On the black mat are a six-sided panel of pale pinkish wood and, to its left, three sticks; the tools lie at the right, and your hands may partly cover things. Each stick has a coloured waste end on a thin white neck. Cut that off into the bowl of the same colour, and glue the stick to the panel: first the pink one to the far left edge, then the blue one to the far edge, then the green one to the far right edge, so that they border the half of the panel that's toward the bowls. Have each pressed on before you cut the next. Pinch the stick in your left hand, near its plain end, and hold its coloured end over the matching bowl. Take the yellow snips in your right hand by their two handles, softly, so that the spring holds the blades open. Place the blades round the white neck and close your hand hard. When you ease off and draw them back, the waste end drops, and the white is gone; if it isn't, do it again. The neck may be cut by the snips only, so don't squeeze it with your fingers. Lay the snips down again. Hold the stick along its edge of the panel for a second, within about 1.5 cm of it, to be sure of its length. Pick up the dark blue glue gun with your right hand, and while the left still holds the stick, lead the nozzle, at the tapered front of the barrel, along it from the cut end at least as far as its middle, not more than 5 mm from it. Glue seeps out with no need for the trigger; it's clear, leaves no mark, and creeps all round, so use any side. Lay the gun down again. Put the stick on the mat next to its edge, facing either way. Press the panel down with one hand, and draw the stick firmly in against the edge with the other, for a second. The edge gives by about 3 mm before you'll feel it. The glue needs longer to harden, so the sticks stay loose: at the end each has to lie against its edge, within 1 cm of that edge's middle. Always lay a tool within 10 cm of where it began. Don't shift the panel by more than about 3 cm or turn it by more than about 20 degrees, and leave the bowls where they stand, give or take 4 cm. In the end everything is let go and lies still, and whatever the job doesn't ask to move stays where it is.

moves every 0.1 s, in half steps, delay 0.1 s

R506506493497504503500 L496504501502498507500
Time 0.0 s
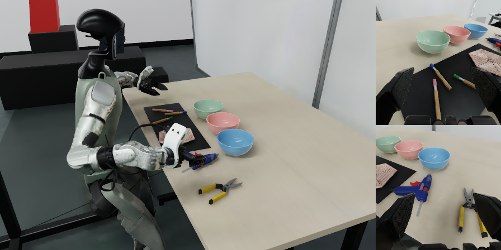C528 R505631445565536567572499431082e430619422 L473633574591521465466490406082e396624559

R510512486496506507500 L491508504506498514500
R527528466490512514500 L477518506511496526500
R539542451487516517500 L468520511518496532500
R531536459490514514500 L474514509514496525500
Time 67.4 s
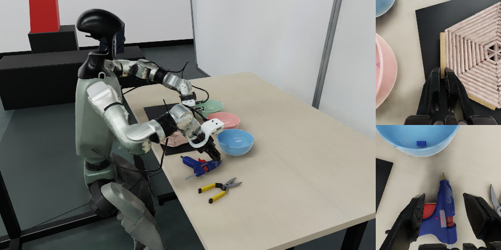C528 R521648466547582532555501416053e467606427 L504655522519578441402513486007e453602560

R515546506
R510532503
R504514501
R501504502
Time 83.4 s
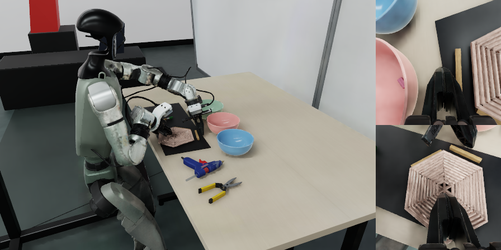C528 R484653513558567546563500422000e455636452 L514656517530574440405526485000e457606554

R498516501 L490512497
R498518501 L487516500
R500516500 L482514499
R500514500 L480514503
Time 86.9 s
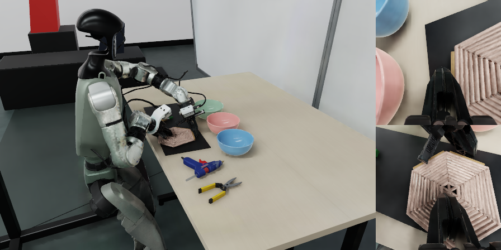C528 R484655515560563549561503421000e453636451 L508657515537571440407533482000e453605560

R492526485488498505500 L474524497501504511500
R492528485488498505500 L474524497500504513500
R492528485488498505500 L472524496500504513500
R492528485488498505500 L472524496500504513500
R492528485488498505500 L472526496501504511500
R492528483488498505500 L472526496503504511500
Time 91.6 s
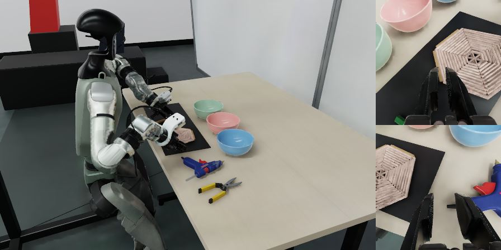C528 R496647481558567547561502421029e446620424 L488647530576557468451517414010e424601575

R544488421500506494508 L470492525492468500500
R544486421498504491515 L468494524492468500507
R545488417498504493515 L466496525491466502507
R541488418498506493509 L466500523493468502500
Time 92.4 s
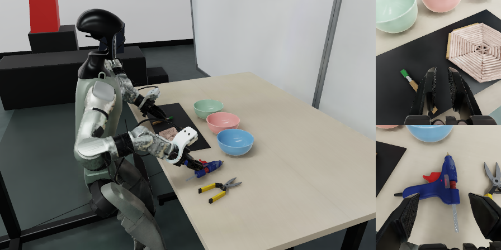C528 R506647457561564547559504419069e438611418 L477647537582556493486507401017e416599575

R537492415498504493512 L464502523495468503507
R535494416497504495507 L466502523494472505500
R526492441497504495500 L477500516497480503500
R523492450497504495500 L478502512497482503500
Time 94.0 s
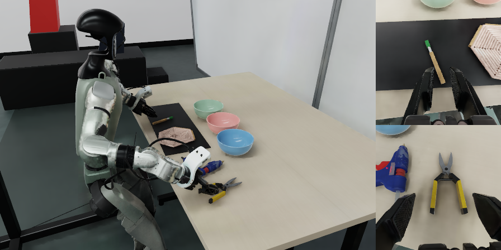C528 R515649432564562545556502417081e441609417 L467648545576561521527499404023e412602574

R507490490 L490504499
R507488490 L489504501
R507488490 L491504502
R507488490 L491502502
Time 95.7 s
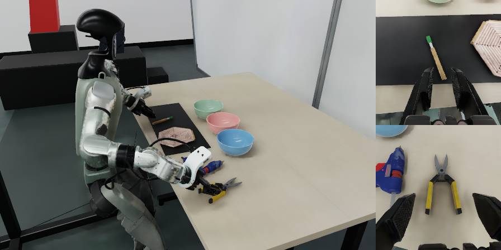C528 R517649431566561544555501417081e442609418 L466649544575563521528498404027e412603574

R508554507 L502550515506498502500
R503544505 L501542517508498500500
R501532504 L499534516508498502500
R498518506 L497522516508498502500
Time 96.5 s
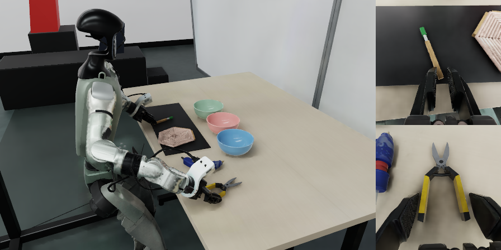C528 R518657431566562543555501416064e445614420 L466655543576562520528497404008e412609573

R500502508 L496512513505498504500
R500502506 L497510512
R499502504 L497508510
L495508509505498504500
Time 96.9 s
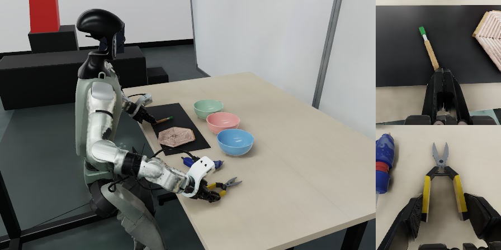C528 R519657432566562544555501416056e445614420 L467656543576562520528497404000e412609573

R497486503 L499500510
R496472505 L505492510
R495448517 L514480510
R499428533 L522470509
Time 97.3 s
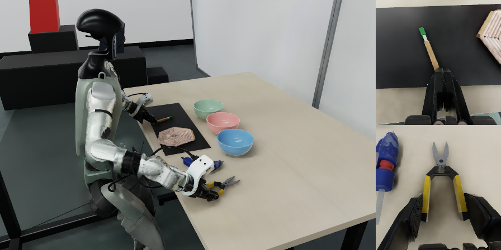C528 R517656433563563544556502417056e444613419 L467655545575563522528501404000e413608573

R498422541500502494500 L529462506
R496434555496500491500 L530462505498504499500
R496442565493500488500 L532462505499510502500
R494450571492498485500 L532464505501512502500
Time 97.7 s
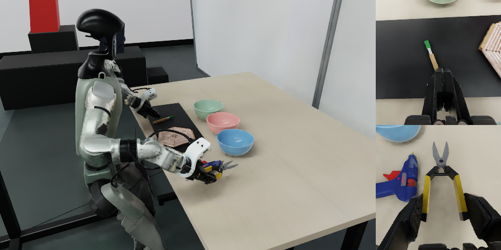C528 R516646441564563544557500418056e442608417 L471650548574563523528503404000e415602574

R493460573487496482500 L531466507505518506500
R493470575483494478500 L531468507506522508500
R491474574481494478500 L532468511510524509500
R490482578481492478500 L532472511509524511500
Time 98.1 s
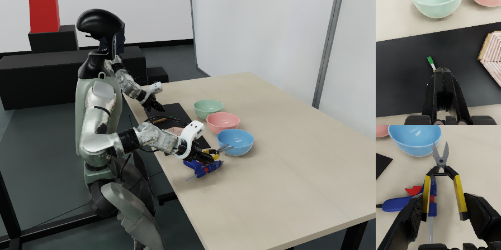C528 R514639454569559542559487420056e443608417 L476645551574565519518509402000e416595575

R487488580480492477500e533526516 L533474514509524511500
R487494580479492479500e540530520 L533474516509524511500
R486498577479494479500 L534474518510524509500
R487502573476494481500 L536472521512524510500
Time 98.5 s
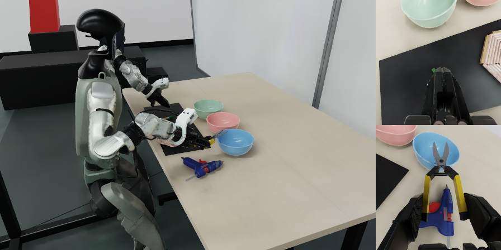C528 R513636469574554541561471426056e449613420 L481641553571570512502515401000e417590575

R482506576478492481500 L537472523512524508500
R482510576478492481500 L538472521512524510500
R482512576478492481500 L539474522512524508500
R485510575476492481500 L541470524513524506500
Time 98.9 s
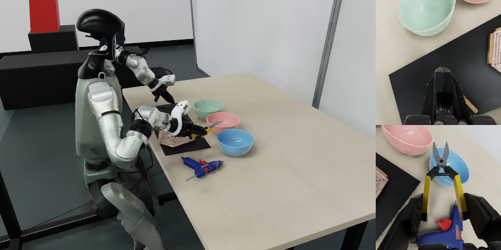C528 R511635484578549539561456434056e459618429 L486639556566574507486522403000e420588575

R487510573475492478500e555522574 L542472527513522506500
R489510574475492478500e549514575 L544470527513524506500
R489512574477490479500 L544470527513522506500
R485512579479490479500 L545470532515522504500
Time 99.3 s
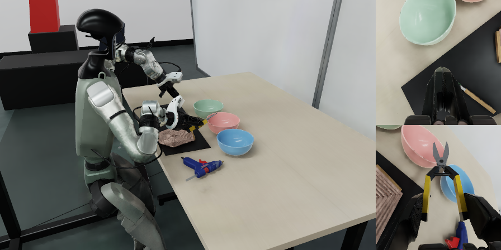C528 R509635496582543538558442442056e468622440 L491637560562578503472526408000e424589575

R490508576478490477500 L544474529515522506500
R495502576478490475500 L543478531515522506500
R497502574479490473500e527486572 L540480526515522506500
R497502576481490474500e523480571 L539480524513524506500
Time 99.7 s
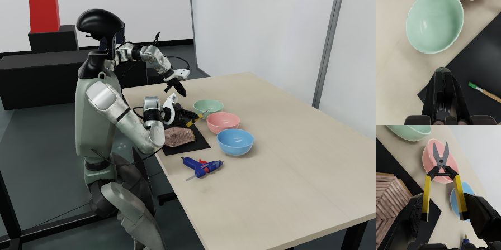C528 R506637512583539540555429456056e472624456 L498634565557582501456531416000e431588573

R495504576484490477500 L539480517512524503500
R493504552488494484500 L530480511508516500500
R500496544491494481500 L524482505507512498500
R500490542493492481500 L521482498505510497500
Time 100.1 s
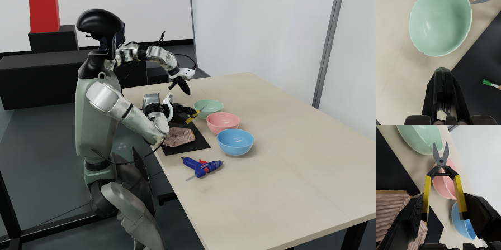C528 R505639522584536542551421466056e475622466 L501634568552585500446533423000e435588572

R500488544494490479500 L522480496506512495500
R497492539494492486500 L521480494504510495500
R497494532495492488500e509476528 L518478495502508494500
R498492529497494489500e510476524 L519478493502508494500
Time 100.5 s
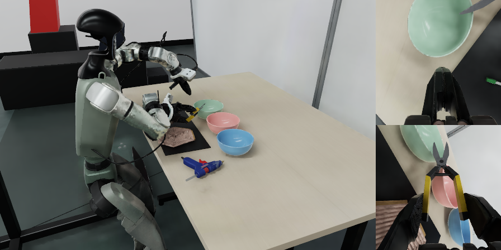C528 R505639528585531543544414474056e476620471 L502635569550587500441534426000e437588572

R496492522498496491500 L519478493500506494500
R499492516499498489500 L517478492500504494500
R498488522499494489500 L517478492500504492500
R499486525498492487500 L515478492500504492500
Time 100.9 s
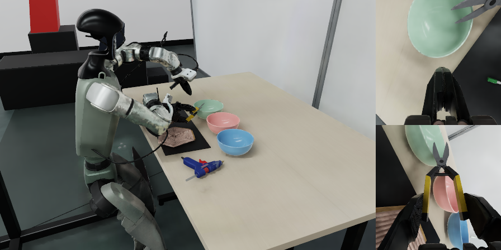C528 R505640531585530544542412478056e477617474 L503635569550587500440534427000e438588571

R499486525498492487500 L512482493500502494500
R498488520500494492500 L510486495
R498488514502496494500 L505492497
R499486510504498495500
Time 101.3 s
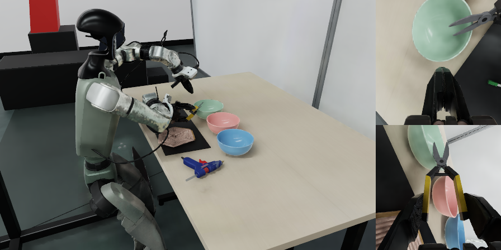C528 R505640533585528545540410481056e477616476 L504633568552585499440536428000e438587571

R499486510504498495500
R499486510504498495500
R499486510504498495500
R500488508
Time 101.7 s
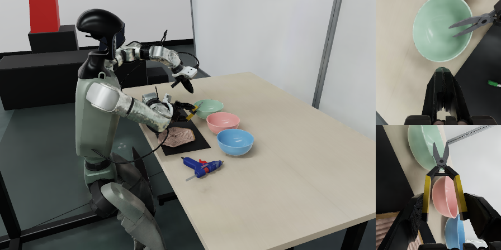C528 R505640533585527546539410481056e477616476 L505632568552585499440536428000e438587571

R501492504
R501496502
hold
hold
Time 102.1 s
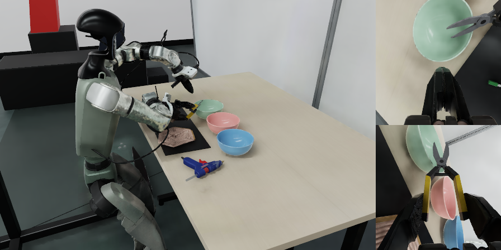C528 R505639534585526546538410480056e477616476 L505632568552585500441536428000e438587571

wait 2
R500498492
R503496484
R502492463 L494502498499494498500
R509492442 L488504497500486494500
R507490431 L470514489497474489500
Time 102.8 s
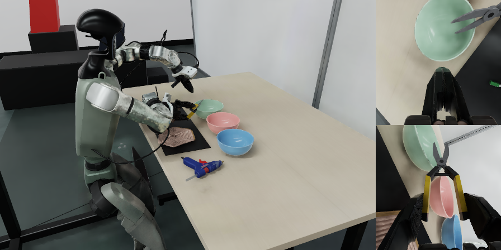C528 R506638530585525547537409480056e478616473 L504632568554584501443538427000e437588572

R504488435 L457520483496466486500
R503488440 L448522479494462484514
R503490447 L450518473493462481507
R499494462 L450516473493462481507
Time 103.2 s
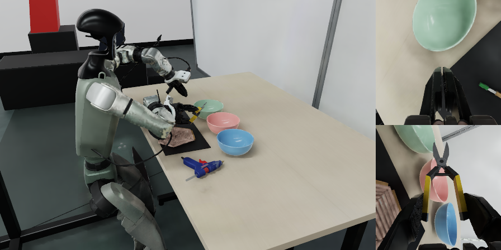C528 R508636520585525546537409481056e480614463 L498636567559580511460540418003e432590573

R500498473e506482473 L450514471491462481500
R495504488e506486487 L453514470487462482508
R498506491 L450518471485460481507
R497506497 L453520470485460481509
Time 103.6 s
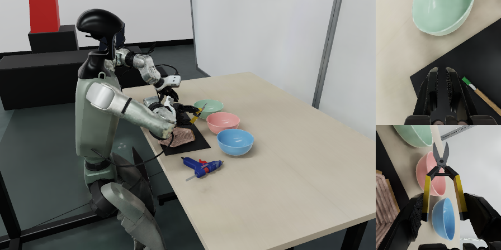C528 R508634515585525547538409480056e481612457 L488640563563574524487540409013e425593575

R499502496 L451520469483460480506
R502500494 L451520469482460482509
R502500494 L448524470482460482507e478542498
L449526467480462484508e481556494
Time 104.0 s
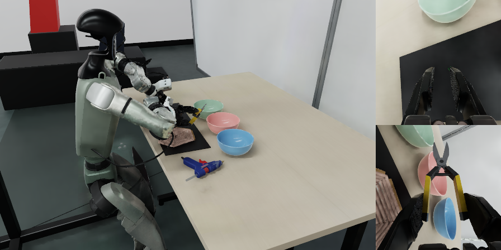C528 R508635515584525547538410480056e481612457 L479644559564569533514532406024e420597575

L454520466481464480500
L477502479489476482500
L478504477489480486500
L471512477488480490500
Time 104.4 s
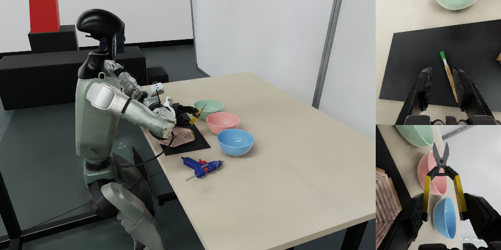C528 R508635515584525547538410480056e481611457 L473646554564566539535520409030e417607574

L465520469486480492500
L476512481492488493500
L480510482491490495500
L480512482490488497500
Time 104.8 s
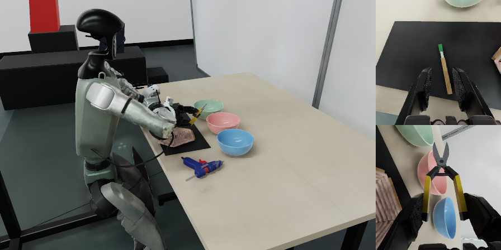C528 R508635515584525547538410480056e481611457 L470648551563565543546513412030e415614571

L480512477489486495500
L487504480492486493500e427608408
L493494488498488491500e439600395
L494490500502488492500e464562417
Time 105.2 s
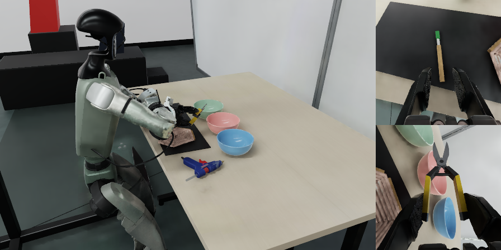C528 R508635515585525547538410480056e481611457 L467651547561568541554502416030e407626562

L491494502502490492500
L491502489495494496500
L491504487
L494504486
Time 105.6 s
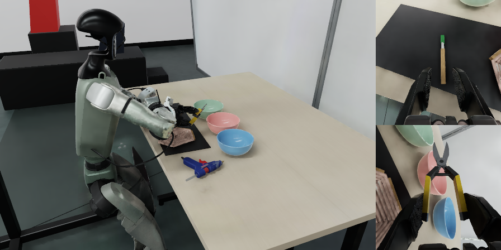C528 R508635515585525547538410480056e481611457 L467650549561564547561501421030e403633552

L494504486
L494504486
L492504485
L494504486
L496502491
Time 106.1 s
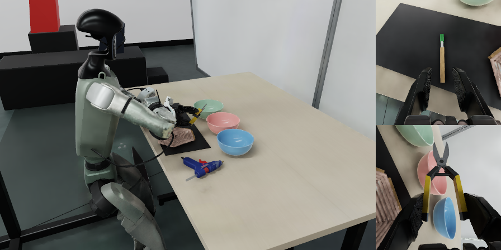C528 R508635515585525547538410480056e481611457 L466650548561565546560500420030e403633551

L499502496
hold
hold
hold
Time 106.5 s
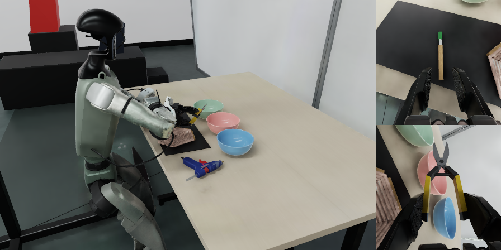C528 R508635515585525547538410480056e481611457 L466650547561565545560500420030e403633551

hold
L500510500
L501518502
L501520502
L501518502
L501518502e487506480
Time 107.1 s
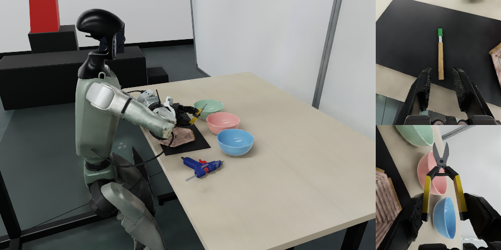C528 R508635515585525547538410480056e481611457 L466652547561565545560499420030e401633550

L501518502e488506478
L500516506
L500512508506498500494
L501510504504498501494
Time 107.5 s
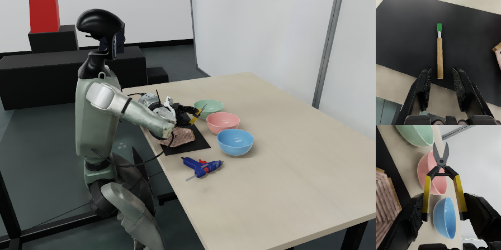C528 R508635515585525547538410480056e481611457 L466655547561565545560499420030e399634547

L502508501
L500504500
hold
hold
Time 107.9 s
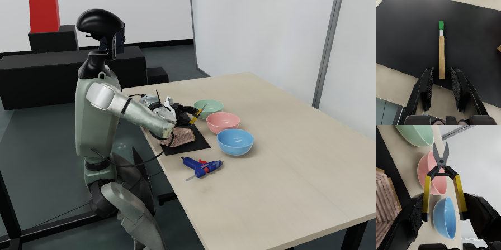C528 R508635515585525547538410480056e481611457 L466657547560565546560500420025e399634547

hold
L502500501501500498476
L500500500501500498476
L500500500500500500488
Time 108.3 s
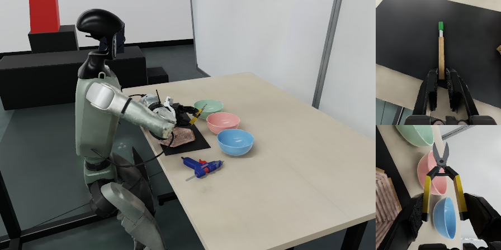C528 R508635515585525547538410480056e481611457 L466656547561565546560500420010e399634547

L500500500500500500494
L498502499499500502494
L500502500500500500494
L504496501504508499494
L510488503507514498494
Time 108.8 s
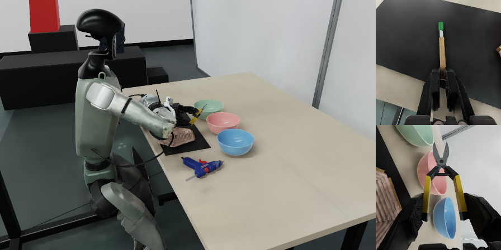C528 R508635515585525547538410480056e481611457 L466656547561565546560500420007e399634547

L523474507514526496494
L535458510516532494494
L541454516520538495494
L543456517520540497494
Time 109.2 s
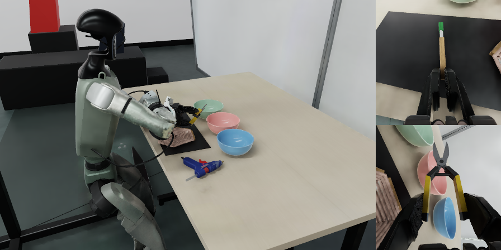C528 R508635515585525547538410480056e481611457 L470652549569559541547507412007e401631553

L544458521520538502494
L546460522520538502494
L545464525519536506494
L545466530520536510494
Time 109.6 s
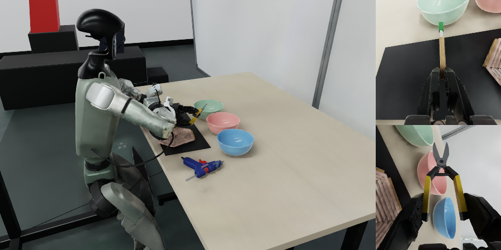C528 R508635515585525547538410480056e481611457 L477646551577555531526517405007e407625563

R501506532500492500500 L545468530518532511494
R501512561500486500500 L541472531517530513494
R504514566498486499500 L530478525513520512495
R503518568498484499500 L531478528513518512495
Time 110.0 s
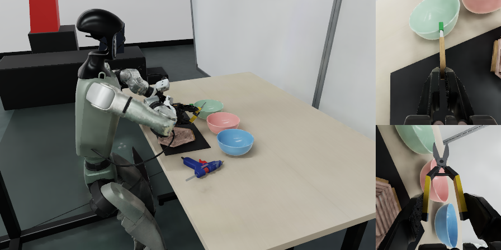C528 R508635519583525550539410481056e482611460 L484641554579558519503529404007e413616570

R506518573498484499500 L536478527513520514495
R503514568500484500500 L531482530514518515495
R503508538498490499500 L536480535517518520495
R504502514 L541478539519520522495
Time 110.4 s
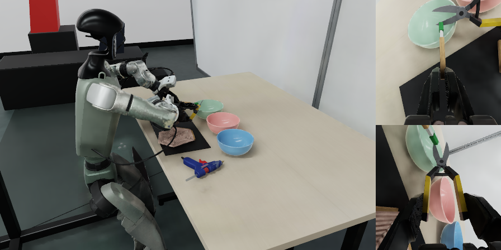C528 R508638531578525557541410485056e482610468 L490638557576564513486535407007e420609573

R500498508 L531482536514512517495
R500496506 L524490538515508519495
R500496506 L528486533514508517495
R500496506 L534478535516508517495
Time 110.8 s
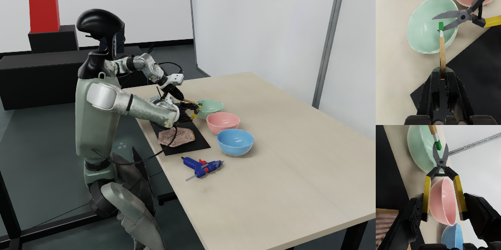C528 R508639532577526558541410486056e482609469 L496636560568573509469540414007e428603574

R501498504 L521490527509504511495
L519488522509504511495
L522484519508504509495
L525478520510504509495
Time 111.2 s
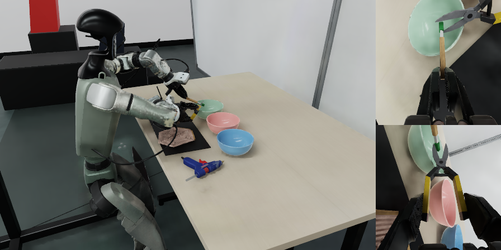C528 R508639533577526558541410487056e482609469 L499635563561579509459541418007e433598573

L522484519508502509495
L522482519508502509495
L523480515510504509495
L524478511510506509495
